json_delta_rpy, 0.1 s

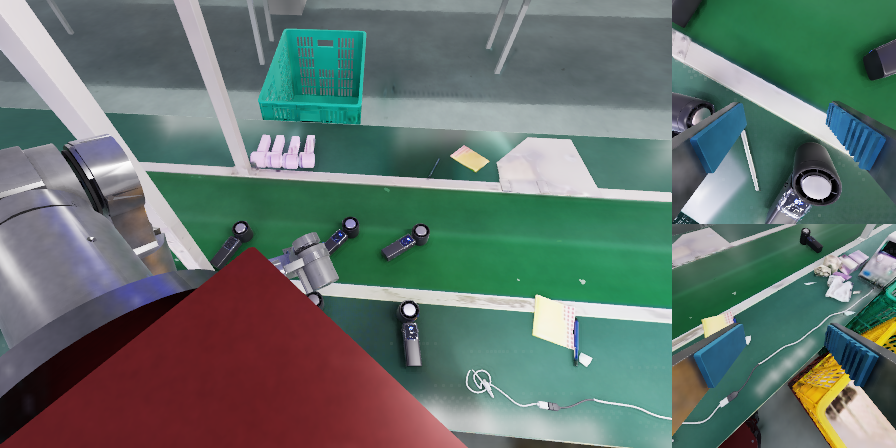R 511 -399 233, 74 -5 -67, -4 -100 3, 74. L 228 411 83, 1 32 -95, 92 -38 -12, 73. Base. Head 43 56. Camera 40 55 881, 41 39 -82, 69 -73 -1

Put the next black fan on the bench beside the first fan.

{"left": {"position": {"x": -0.6, "y": 17.2, "z": -1.5}, "rotation": {"roll": 0.8, "pitch": 2.3, "yaw": -2.2}, "grip": 1.00}}
